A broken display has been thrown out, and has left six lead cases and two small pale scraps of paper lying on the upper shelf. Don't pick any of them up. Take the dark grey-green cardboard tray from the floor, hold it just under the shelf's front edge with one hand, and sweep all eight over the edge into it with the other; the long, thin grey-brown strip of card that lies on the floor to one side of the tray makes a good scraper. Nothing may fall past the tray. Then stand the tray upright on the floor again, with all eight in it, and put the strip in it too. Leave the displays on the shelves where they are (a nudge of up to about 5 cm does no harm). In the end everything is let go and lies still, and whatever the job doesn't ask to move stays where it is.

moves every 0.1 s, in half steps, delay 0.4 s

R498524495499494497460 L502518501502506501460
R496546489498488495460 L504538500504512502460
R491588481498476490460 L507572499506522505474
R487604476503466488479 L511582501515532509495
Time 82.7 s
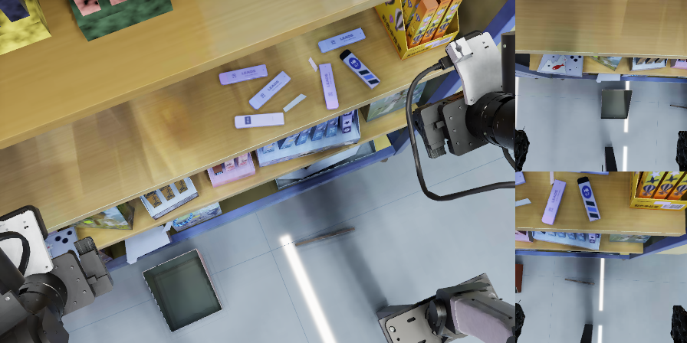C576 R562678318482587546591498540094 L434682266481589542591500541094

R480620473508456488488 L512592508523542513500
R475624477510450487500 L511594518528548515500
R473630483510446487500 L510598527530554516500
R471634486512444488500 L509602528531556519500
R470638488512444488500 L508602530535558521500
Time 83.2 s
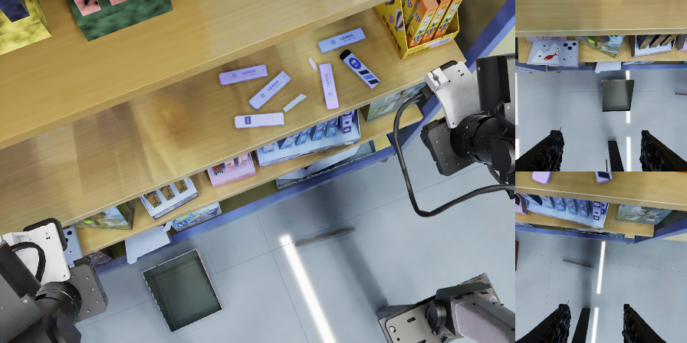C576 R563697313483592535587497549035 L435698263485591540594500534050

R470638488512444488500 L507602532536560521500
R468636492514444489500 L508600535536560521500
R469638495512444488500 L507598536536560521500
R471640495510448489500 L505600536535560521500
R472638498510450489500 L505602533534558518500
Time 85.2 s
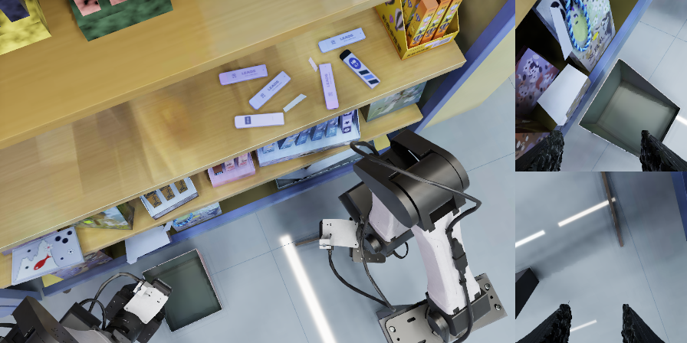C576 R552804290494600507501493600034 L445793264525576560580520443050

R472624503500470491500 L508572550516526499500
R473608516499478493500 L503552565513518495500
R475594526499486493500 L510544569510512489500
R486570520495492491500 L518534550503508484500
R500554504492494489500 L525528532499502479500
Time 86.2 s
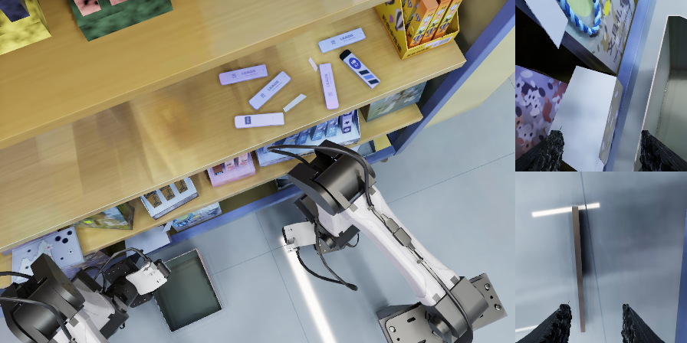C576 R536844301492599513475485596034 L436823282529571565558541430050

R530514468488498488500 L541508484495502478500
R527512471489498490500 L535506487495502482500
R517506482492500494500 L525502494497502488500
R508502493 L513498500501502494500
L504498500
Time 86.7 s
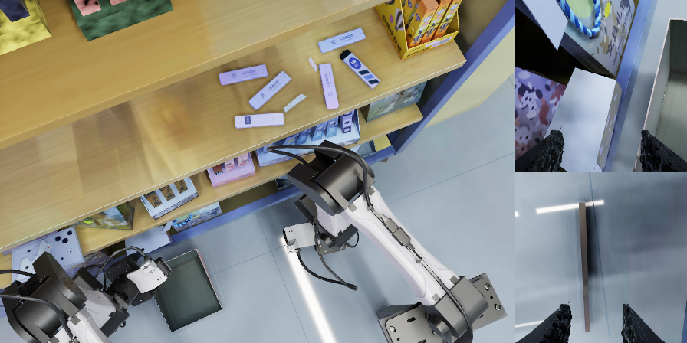C576 R539845299496599510474490596034 L438824282532570564560537429050

hold
hold
hold
hold
R502514505498500499500 L501510503501498503500
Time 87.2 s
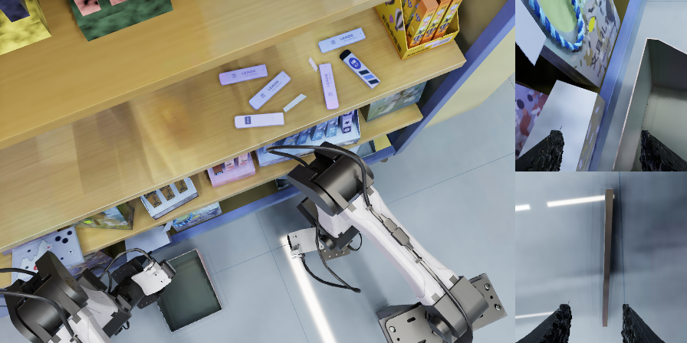C576 R541846297499600506473494596034 L441824281536569563562533429050

R507528510 L504518506503496504500
R517550515493500497500 L508532512505494504500
R527564517488502497500 L508538521506494505500
R530564512488502497500 L502536525507496508500
R523556502488500497500 L494530526507496510500
R513544491489496499500 L492524523507496510500
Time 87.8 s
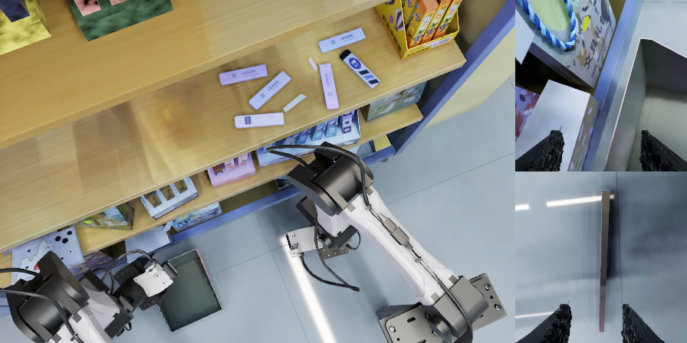C576 R541849298499600506472494596034 L443827280537569563563531429050

R507538485489496499500 L491526520507496510500
R504530486493498501500 L492524516505496509500
R502522490495500502500 L493520515503496508500
R500512491494502504500 L489508515502496510500
R500506491494502504500 L484502515502498510500
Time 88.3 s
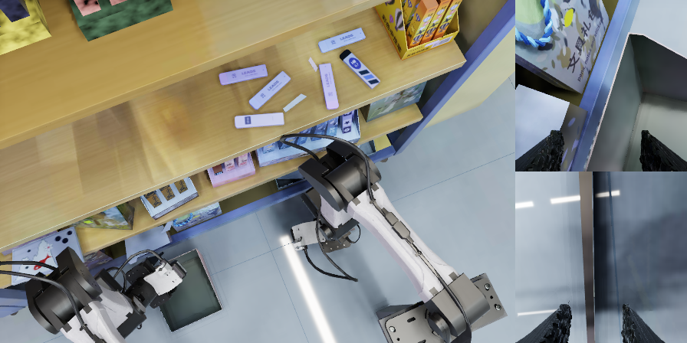C576 R545861301502600503472498596034 L447835282537567564564532430050

R499502493494502504500 L482498514502498510500
R499502493494502504500 L482500511502498510500
R499502493494502504500 L484500510502498510500
R499502493496502505500 L485500508502498510500
R499502493 L485498508502498510500
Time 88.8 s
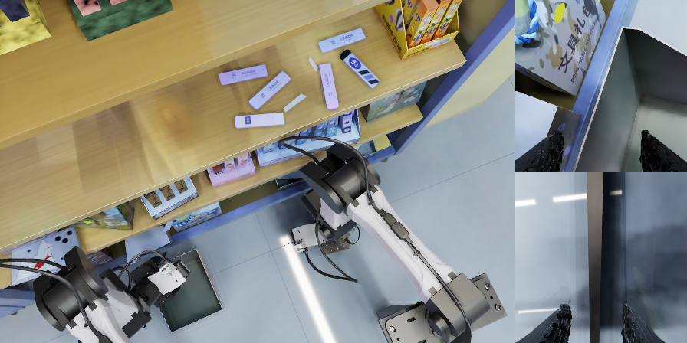C576 R545864301502600502472499596034 L448837283537567564564532430050

R499502493 L488498508501498507500
R498500495 L492498507
L495498506
L496498503
L496496503
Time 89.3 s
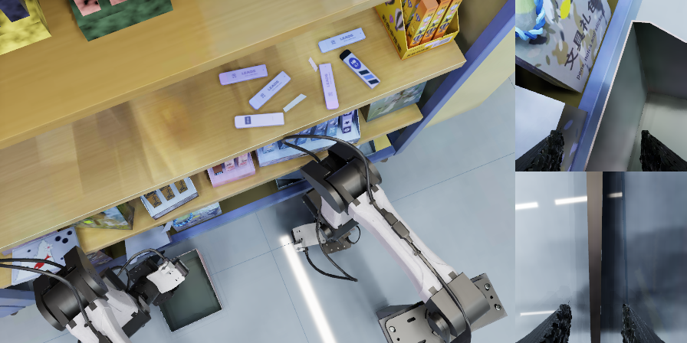C576 R545864301501600501473500596034 L446837283535568565564534431050

L499496502
L497498501
L496498503
L496498503
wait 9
R499500502500500500466 L500498500500500500460
R499500502501500498466 L500498500500500500460
R498500504500500500486 L502498501500500500468
L502502496498500499486
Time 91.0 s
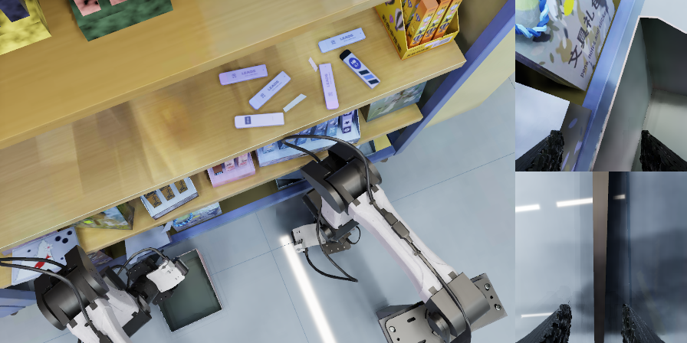C576 R545864300500600500473500596034 L446838284533568565563535431050

L500502496499502502490
L499504497500502504491
L501504498500504504491
L501504498500504504491
L499504497502504505491
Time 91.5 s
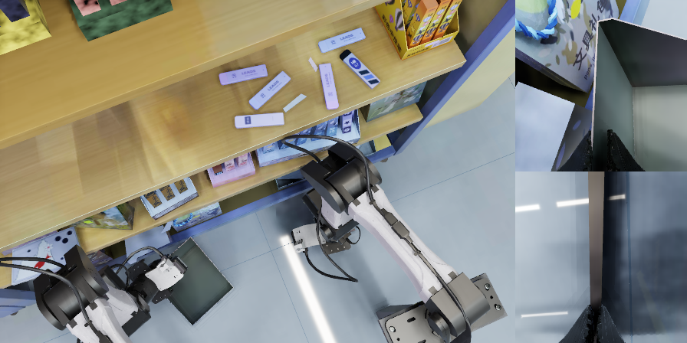C576 R545864300500600500473500596004 L445837285534567566565534432010

L502492490502504505491
L506480483502504505491
R504488497 L512460475502504505491
R504476495 L513448467501504507492
R503454493 L510438465500506509493
R501430494 L503432466502510510500
R492406503507500503496 L495420469499516513500
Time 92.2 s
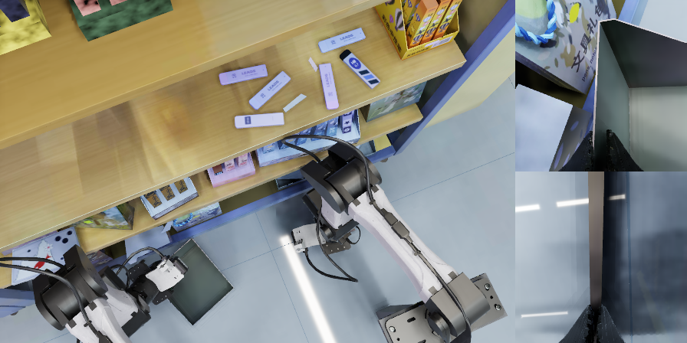C576 R545864300500600500473500596004 L447835283535567565566532432008

R483392512512500508496 L496408470493520506500
R482384509512500508497 L507416466487522499500
R485384504512500508497 L519432460485520495499
R486402502510500507497 L526466459485514491499
R486418502510500507497 L532488460485508489499
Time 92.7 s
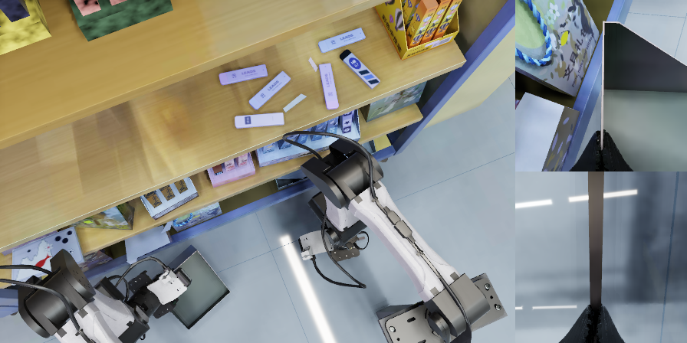C576 R549855294504600495473506596004 L450822276537570562564530429002

R485450508510502507497 L525500470489506490499
R483470512508502506497 L517500477494504495499
R482486514508502506497 L512498484495502496499
R482488514506500505497 L511498485
R482488514506500505497 L510498489
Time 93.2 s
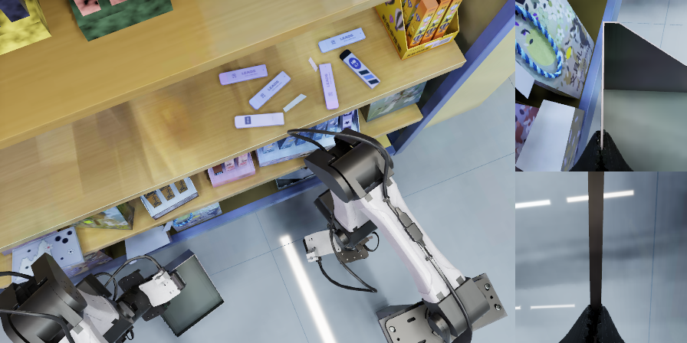C576 R550836291503600497473504596004 L450811273541572555557527422002

R483488512506500505497 L505498494
R485488513507500503497
R489492508
R495496506
L499496502
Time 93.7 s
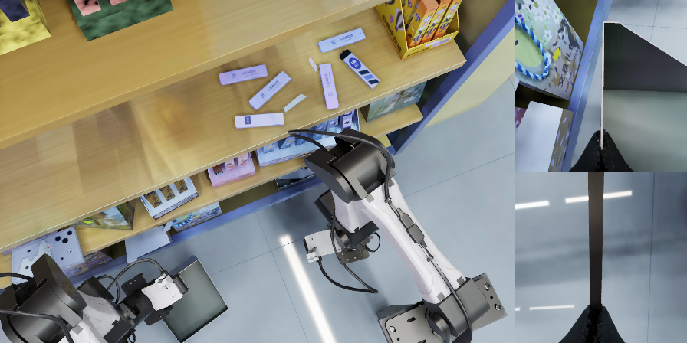C576 R550834291502600498473503596004 L451812271543573553557524421002

L499496502
hold
hold
hold
hold
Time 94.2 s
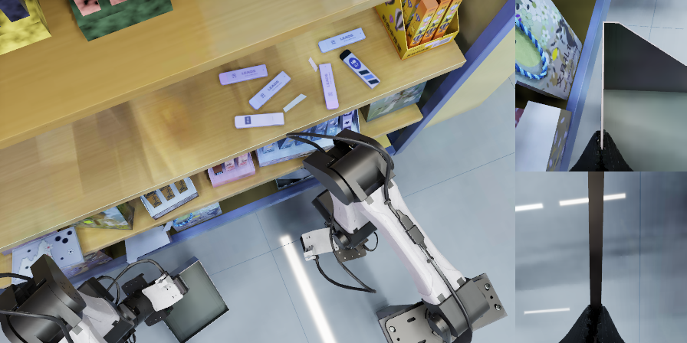C576 R548833293500600500473500596004 L452811271544573553557523421002

R501474503502498501497 L505494503499494497499
R500450504504498502497 L512486503499490493499
R496404509510494502497 L523474508495480487499
R491376515514492504497 L529462518495470482499
R491360514514490504497 L534454527495464478499
R494362508513488501497 L537450530496460476499
R503372499508488497497 L534448536496456476499
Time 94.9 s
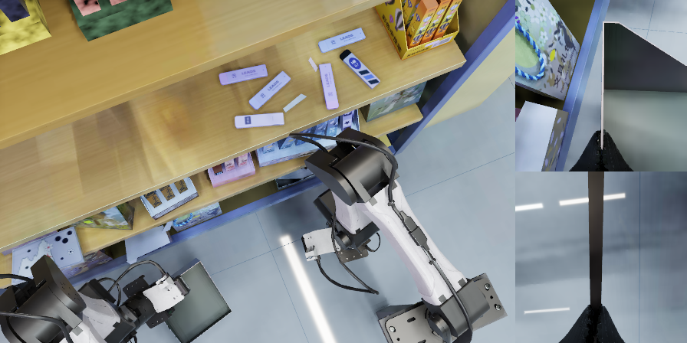C576 R548828293500600501473499596004 L453810269544573552559520422002

R510382489503486493497 L531446539497454474499
R514386484502488492497 L530444540497452474499
R517386482500488491497 L524446542498452477499
R517382482501488489497 L523446541498452477499
R518378484501488489497 L520446542499452479499
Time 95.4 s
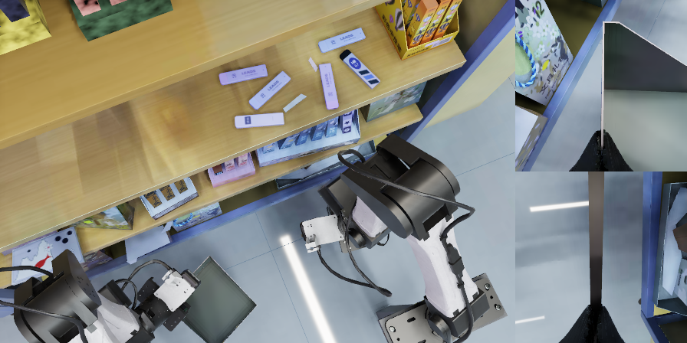C576 R543798299491598516471482594004 L462802269543572555575505434002

R516374485501490487497 L519444544499450479499
R512368492503492488497 L518440546500450480499
R502356505506492492497 L518432550500450480499
R499350511508494493497 L519422555501450478499
R500348509508494493497 L520412560503448479499
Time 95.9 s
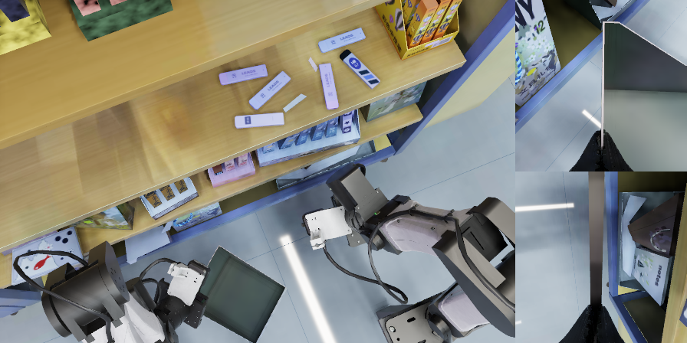C576 R542770301486595526468470590004 L471793270541569559588486455002

R500348509510494493497 L523406559501448478499
R499348511510494493497 L525408556499448478499
R497346512511494494497 L524414549496448476499
R483358523515494496497 L525424540489448475499
R471374533519494498497 L526434530483448475499
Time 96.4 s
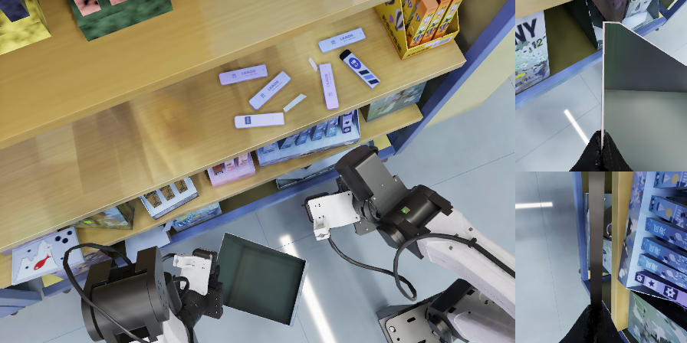C576 R539737305482591538468458585004 L480779276536567565593471479002

R449406553522496499497 L526434530481448474499
R428434574526498501497 L524430538483448475499
R413460592523498502497 L526424543483446475499
R404462607527500508497 L529418547486446474499
R400462619526500510497 L532412546486444474499
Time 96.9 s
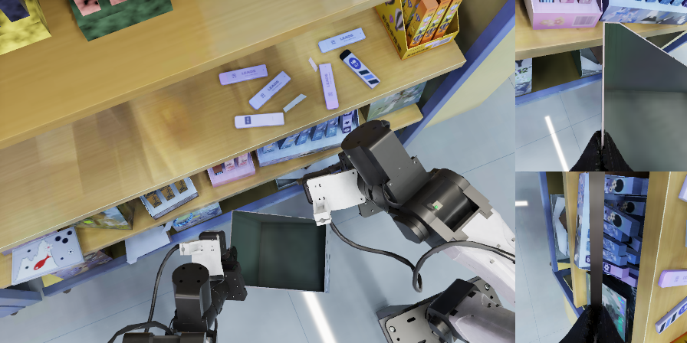C576 R534711310478585548468448579004 L488762281531564570591459498002

R400464619524500511497 L529408547488444474499
R405474619520498509497 L521416550490448478499
R409482619516498508497 L510422553495454482499
R414486619515498507497 L494440555501464489499
R416488620513498506497 L488450558505474494499
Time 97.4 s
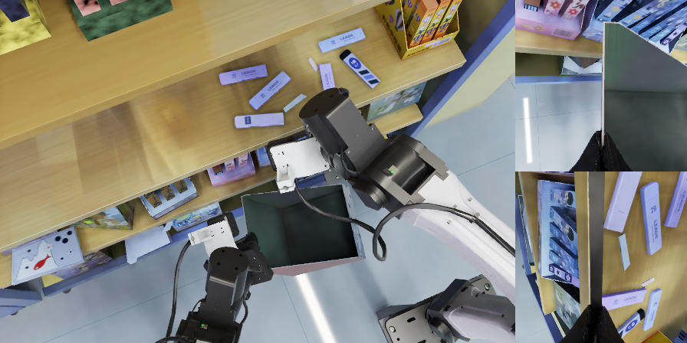C576 R521708324479582553467443575004 L497748286525568569581446523002

R426494616508500506497 L486456564509484495499
R435502611505500504497 L485460570510488498499
R448512602499500502497 L483460574512490497499
R460522592493498497497 L488460574514494498499
R472528571489496495497 L495460568514496498499
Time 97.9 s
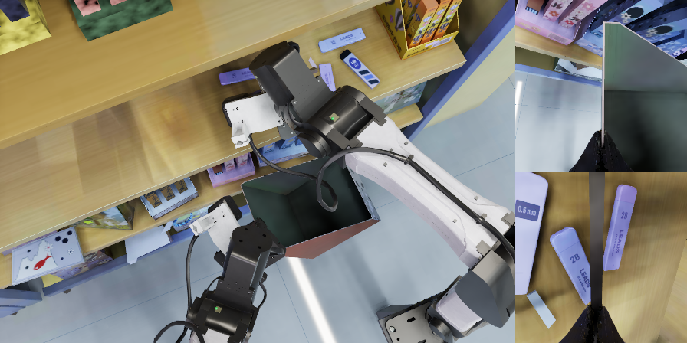C576 R505708341477580556467439572004 L499739290519572567571443541002

R480530552487496494497 L499462564514498498499
R491528529487494494497 L504466553513500500499
R494524517491494496497 L505470546513500500499
R497522512493494497497 L507472543515500500499
R497518512495496497497 L507472543515500500499
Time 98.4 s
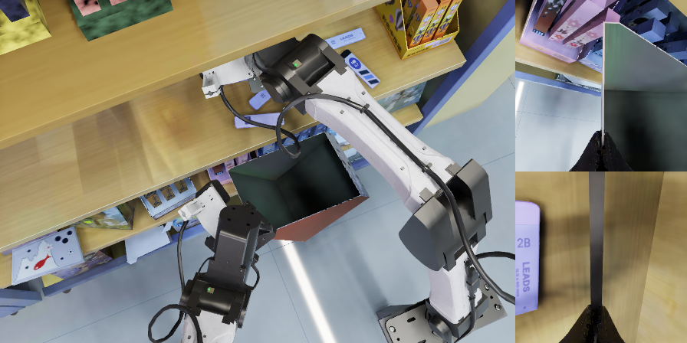C576 R496709359478579557469439573004 L495736297515572567568443546002

R495516515 L506470545516500499499
R492516516 L506470545516500499499
R496516514 L506470540516500499499
R498514508 L505472533516500499499
R498504504 L502476523513498500499
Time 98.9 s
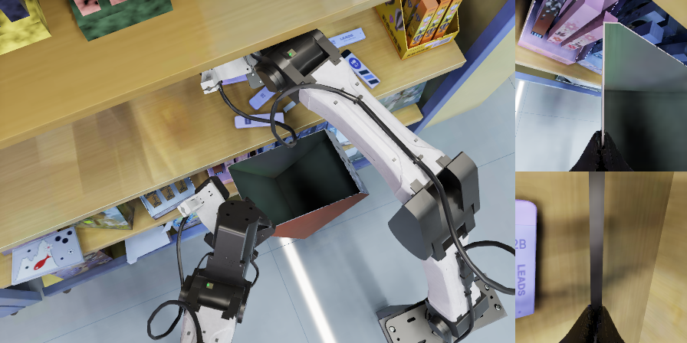C576 R495710360479581554467442574004 L495736298515573567569443546002

R496496503 L501484516509498500499
R497496501 L500492509
L500496504
hold
hold
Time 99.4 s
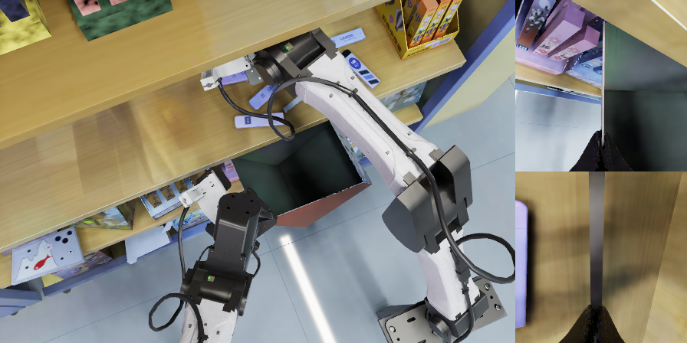C576 R495712361479582553466443575004 L496733302516569570568441542002

hold
R500510500498500499506
R501520498496500498500
R499534497492500498500
R502548496490500498500
R502558496486500496500
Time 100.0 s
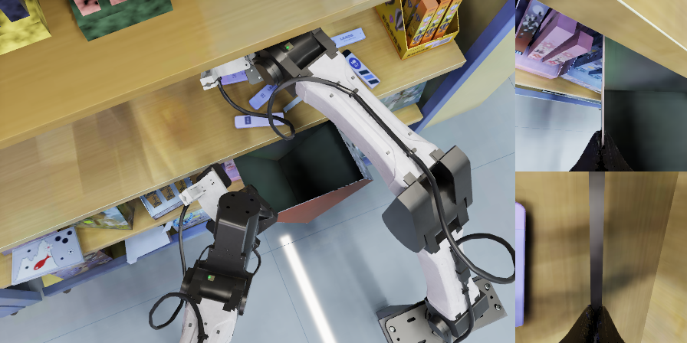C576 R495712362479582553466443575004 L496732303516568572568440541002

R504562495487502494500
R504562495487502494500
R505556494487502494500
R508544488488502497500
R511536481488502497500
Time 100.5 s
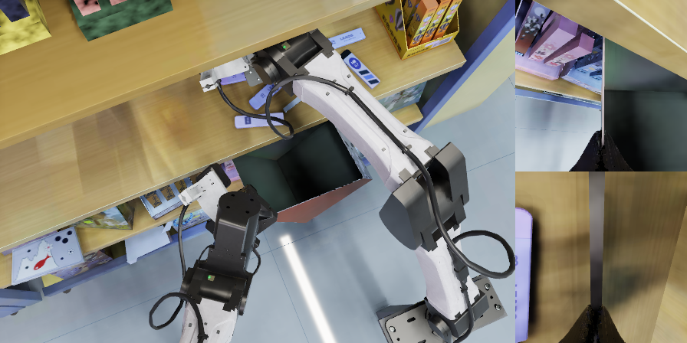C576 R494717362479584550465446577004 L495732303516568572568440542002

R517534468487502494500
R523534456484502492500
R531534439480502491500
R535534426476502489500
R541534413473502487500
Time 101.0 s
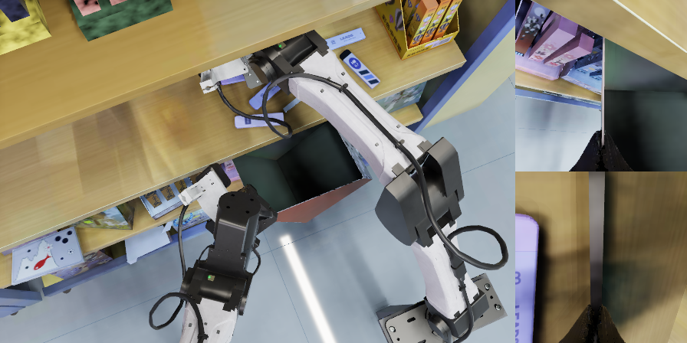C576 R494720362480585548464448578004 L495732303516568572568440542002

R543534408471502486500
R545532404470502484500
R543532399468502483500
R543532394468502483500
R544532390468500483500
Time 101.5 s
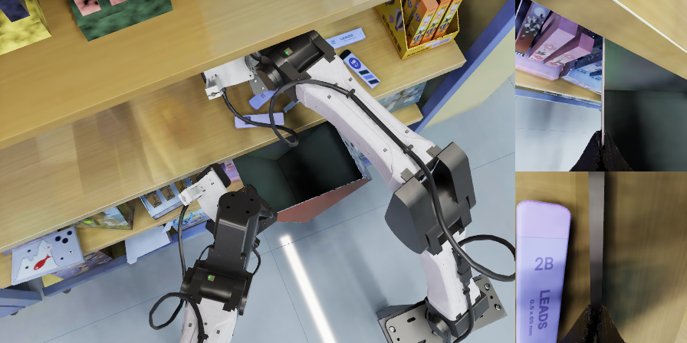C576 R497720358480586547465449579004 L495732303516568572568440542002

R546532387466500482500
R545532389466500482500
R547532390466500482500
R548532388466500482500
R551530387466500482500
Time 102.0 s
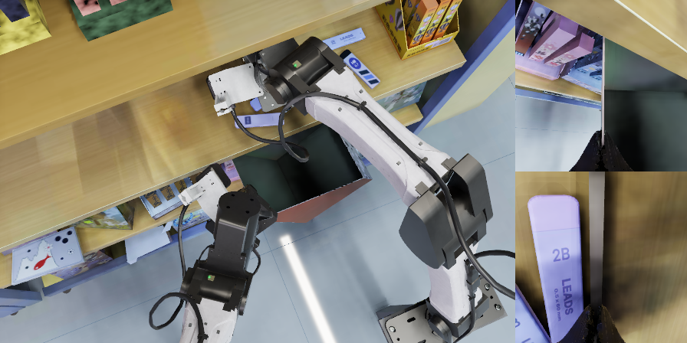C576 R501720349482589541464455582004 L495732303516568572568440542002

R551530387466500482500
R551530387465500479500
R551528387464500479500
R551526385460500477500
R554524384456500475500
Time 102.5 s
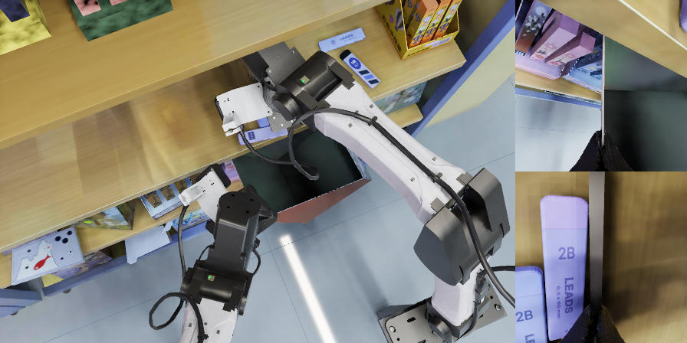C576 R505720339484593535463462585004 L495732303515568572568440542002

R555522387456500475500
R557520387456500475500
R551520400462500478500
R545520413465500479500
R540504424476500485500
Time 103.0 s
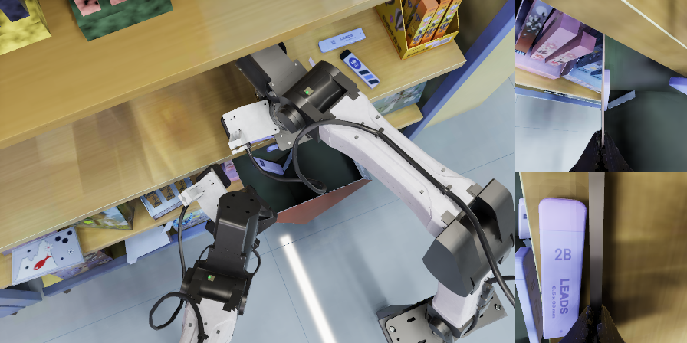C576 R508720330488596526462472588004 L495732303515568571568440542002

R537490429485500489500
R543466436499500493500
R546444453513500501500
R558428485531500510500
R570424511542502515500
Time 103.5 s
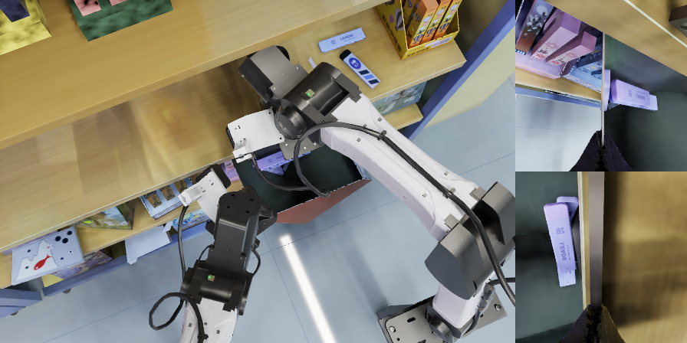C576 R511720324492598518461481590004 L495733303515568571568440542002

R574434535550502517500
R574438554554502516500
R561450573552500516500
R547456584549498514500
R530470602539498511500
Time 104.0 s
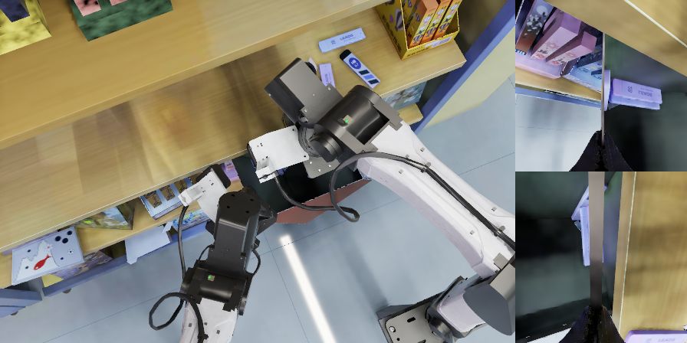C576 R521710319486595528462469587004 L495733303515568571568440542002

R519482610533496509500
R510492615527494508500
R501502617523494508500
R496496622522492510500
R494482623525492512500
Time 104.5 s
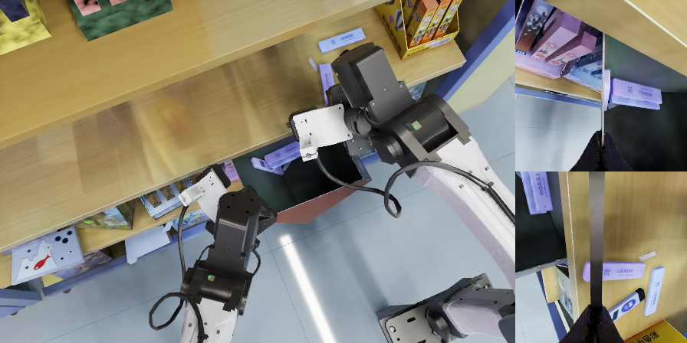C576 R532705332481586548468449580004 L495733303515568571568440542002

R487478618522492510500
R482484609518494508500
R470492597509494504500
R465500585504496502500
R467502566499496502500
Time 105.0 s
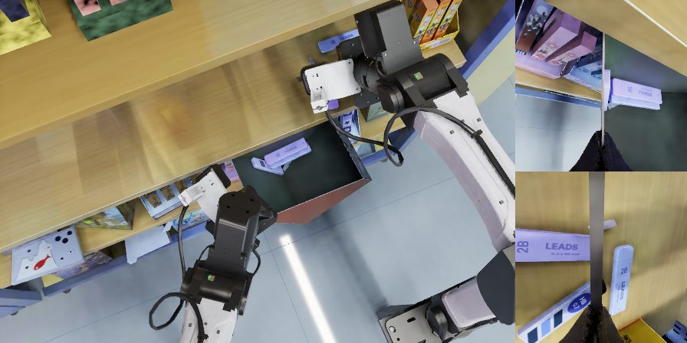C576 R536710353480583553468444576004 L495733303515568571568440542002

R476508542494496499500
R489508515492498498500
R496504500494498499500
R500502491
R499500493
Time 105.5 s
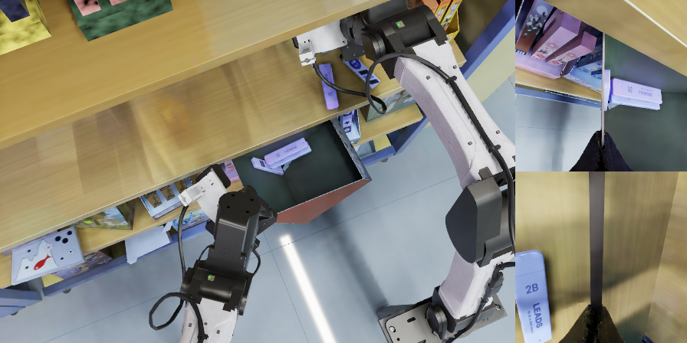C576 R531711372478580556468440573004 L495733303515568571568440542002

R498498495
R498498495
R499496497
R499496497
R500496500
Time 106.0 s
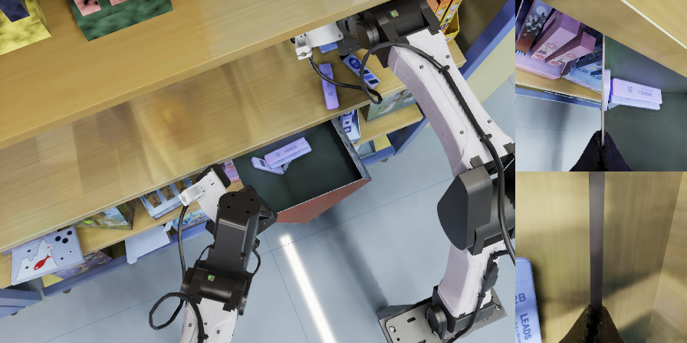C576 R530712373478582553467443575004 L495732303515568572568440542002

R500496500
R500496500
R500496500
R500496500
R500496500
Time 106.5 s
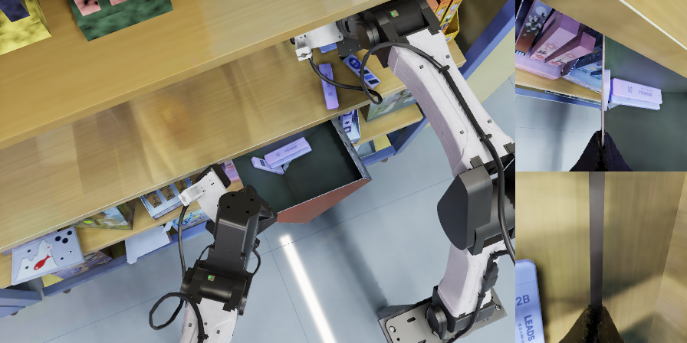C576 R530712373478582552467443575004 L495732303515568572568440542002

R500496500
R500496500
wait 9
R500506500498500499500 L518500508
R500516500496500498500 L537500515
R501530498493500497500 L566502529
R501544498489500495500 L585504535
R502556496487500494500 L593504541
R502570496484500492500 L591502542500494500499
R503578495482500492500 L586502542499492502499
R503580495482500492500 L583506541498490504499
R506566487484500492500 L569508532498490504499
R508554482484500492500 L554508525498492504499
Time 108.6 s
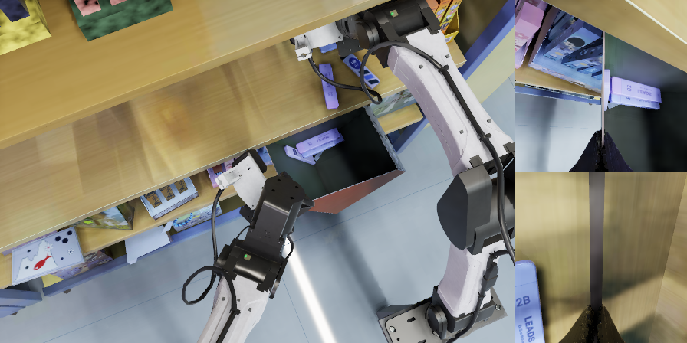C576 R530713373478583552467444575004 L512732309519568571569439540002

R513550467482500492500 L524508511497492505499
R520550452478500490500 L505508504497492505499
R526546439476500489500 L494508499497492505499
R529534432476500489500 L492508498497494505499
R534530421475500488500 L494508499497494505499
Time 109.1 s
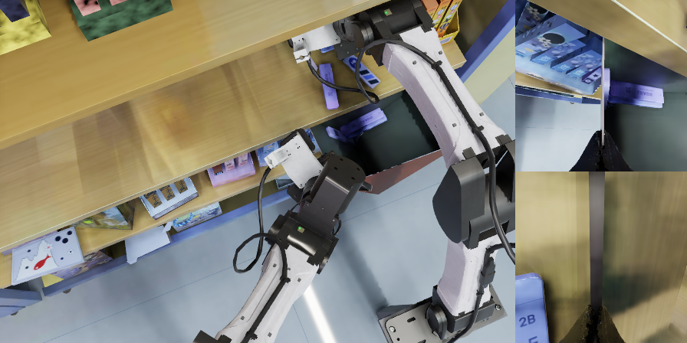C576 R530718373479585549466447578004 L530732318519567572568438539002

R537530416473500487500 L494508499497494505499
R539530412473500487500 L495508497498496504499
R539530412471500486500 L495508496
R541530413471500486500 L495508496
R541530413471500486500 L497506496
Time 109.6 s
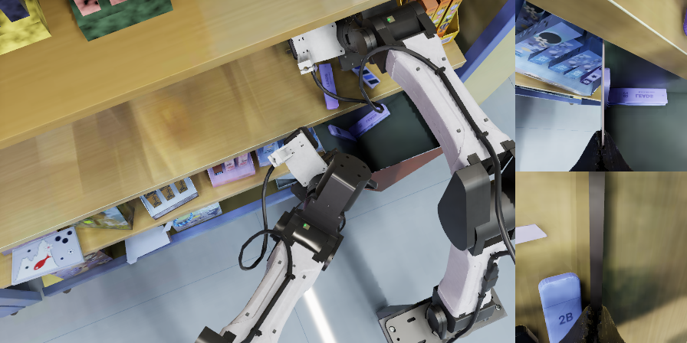C576 R533720366481588543464453581004 L529732318517567572568439541002

R541528411471500486500 L498506495
R542528409471502486500 L500508496
R542528409472502485500 L500506496
R543528412472502485500 L500506496
R544526410470502484500 L500506496
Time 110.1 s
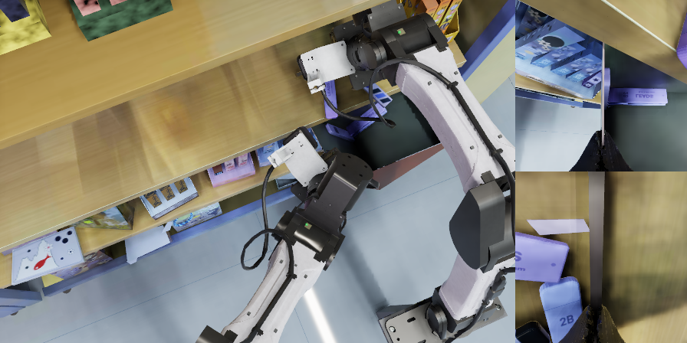C576 R537720356484592536463461584004 L529732318516567572568439542002

R544526410470502484500 L500506496
R545524408466502482500 L500506496
R548520407463502480500 L500506496
R546520411463500480500 L500506496
R544518415463500480500 L499504497
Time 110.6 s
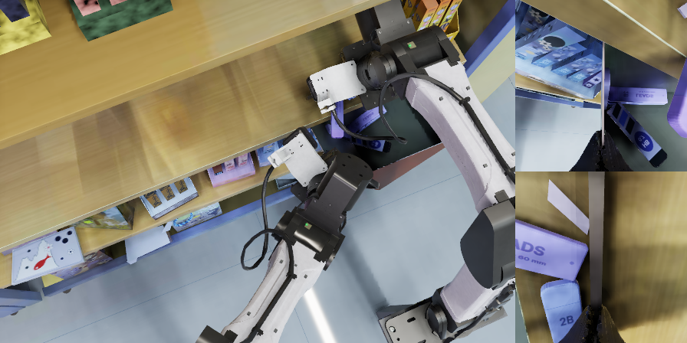C576 R540720346487595529461469587004 L529732318516568572568440542002

R540518428468502483500 L501504498
R534516441474502486500 L501504498
R531496457482502487500 L501504498
R531478466487502490500 L501504498
R547456471493500492500
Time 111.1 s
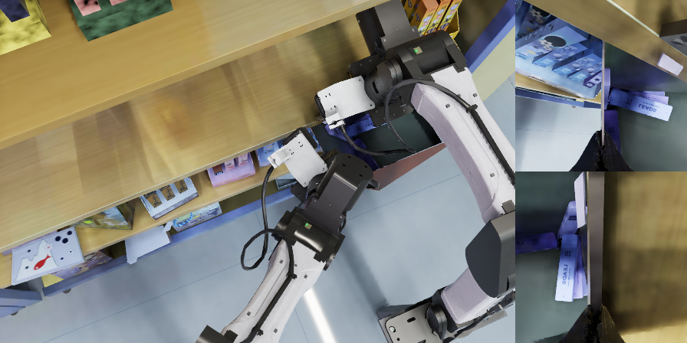C576 R545720336492598515460483590004 L529732318515568572568440542002

R563440474498500495500
R590440469502500496500
R605444463504498497500
R599460462
R582478461496492498500
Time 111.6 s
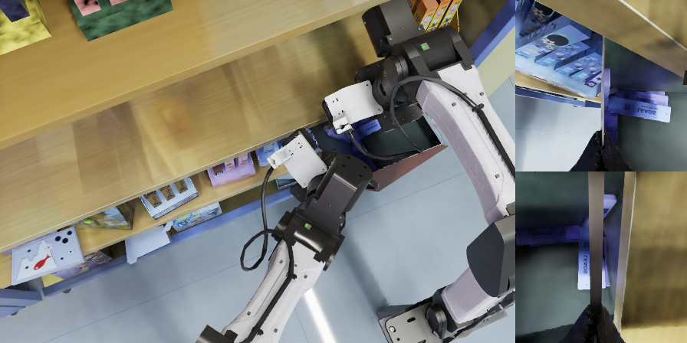C576 R549716334494599512461486591004 L529733318515568572568440543002

R545502461489490499500
R519512465487490500500
R501518465485492500500
R498518466485494500500
R499518469485496500500
